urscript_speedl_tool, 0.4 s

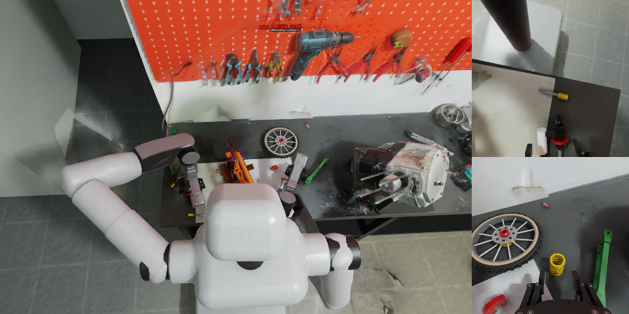R 271 1097 538, 36 49 79, 91 0 -41, 39. L -167 1088 423, -5 98 -17, -95 -9 -28, 61. Camera 1152, 1 88 47, 100 -1 0

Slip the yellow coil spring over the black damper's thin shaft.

speedl(in_tool([0.000, -0.001, -0.001, 0.00, 0.00, 0.00]), a=5) # right
rq_move(112) # right
speedl(in_tool([0.000, -0.006, 0.063, 0.01, 0.00, 0.00]), a=5) # left
rq_move(28) # left
